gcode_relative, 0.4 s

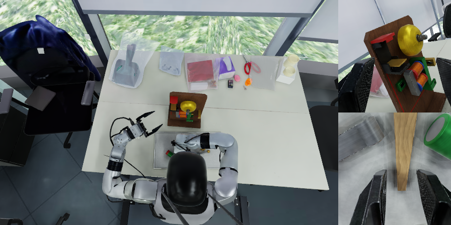R 215 11 19, 0 0 -100, 12 99 0, 30. L 286 122 260, 51 -84 18, -76 -54 -36, 60. Camera -33 51 1038, 41 2 -91, 4 -100 -1

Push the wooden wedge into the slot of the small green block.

T1 G91 G1 X0.4 Y0.5 Z-0.3 A0.1 B-0.2 C0.6 S0.0
T2 G91 G1 X0.0 Y0.0 Z0.0 A0.0 B0.0 C0.0 S59.5
